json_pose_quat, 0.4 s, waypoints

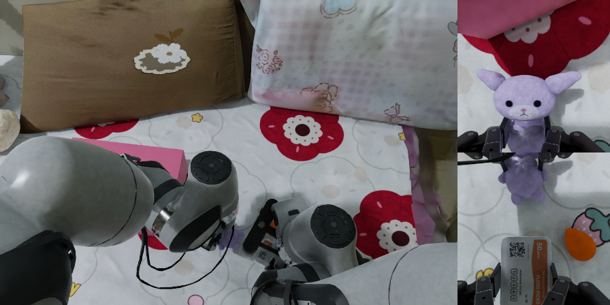R 281 -59 69, 8 15 -99, 91 -42 1, 59. L 334 72 47, -3 -3 -100, 92 -40 -1, 42. Camera 65 29 990, 46 4 -89, 9 -100 0
{"right": {"position": [0.281, -0.059, 0.069], "rotation": [0.042, -0.838, -0.539, -0.073], "gripper": 0.059}, "left": {"position": [0.334, 0.072, 0.047], "rotation": [0.005, 0.837, 0.547, -0.018], "gripper": 0.042}}

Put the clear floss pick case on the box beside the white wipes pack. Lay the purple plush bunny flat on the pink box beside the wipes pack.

{"right": {"rotation": [0.043, -0.839, -0.538, -0.073], "gripper": 0.018}, "left": {"position": [0.332, 0.083, 0.061], "rotation": [-0.001, 0.839, 0.545, 0.000], "gripper": 0.002}}
